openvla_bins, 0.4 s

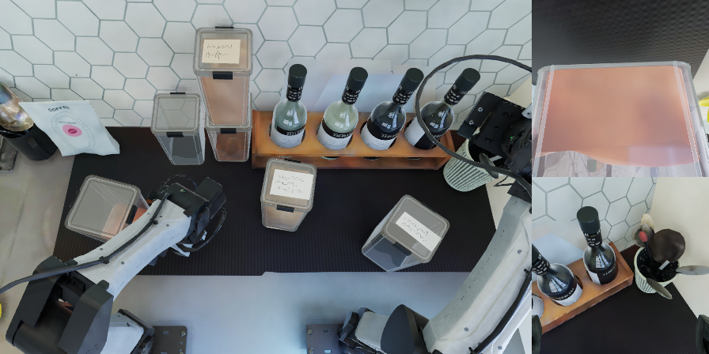R 372 -78 554, 35 -34 87, 87 46 -17, 98. L -274 108 782, -74 8 67, -24 89 -38, 92. Camera 881, 4 -41 -91

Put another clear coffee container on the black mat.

128 128 128 128 128 128 255 106 119 151 132 114 95 178
